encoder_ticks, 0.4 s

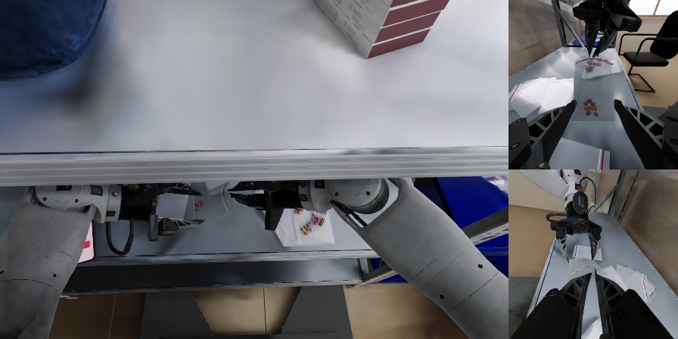R joints -83 -61 55 -88 -5 1 46, 365 27 96, 21 81 -54, 97 -14 17, 12. L joints 81 -76 -93 -55 14 -23 -83, 356 106 42, 10 -89 -45, -99 -11 1, 66. Camera 116 7 668, 47 -4 -88, -3 -100 3
1100,1352,2673,1049,1992,2064,2575,12,2975,1188,990,1418,2207,1784,1102,66

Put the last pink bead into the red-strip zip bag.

1050,1417,2709,976,2021,2068,2583,13,2975,1188,990,1418,2207,1784,1102,53
